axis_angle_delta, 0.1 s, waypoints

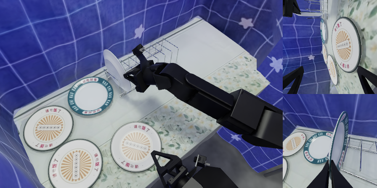R 570 -8 146, 77 41 -48, 35 -91 -22, 3. L 287 79 80, 95 8 -31, -31 -4 -95, 99. Camera 204 205 707, 42 -32 -85, -60 -80 0

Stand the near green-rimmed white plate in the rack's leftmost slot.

right position: -0.2 -0.2 -0.3; rotation: -0.97 0.25 -0.01 0.8; gripper: 0.0
left position: -0.4 0.1 -0.2; rotation: -0.34 0.76 -0.55 0.5
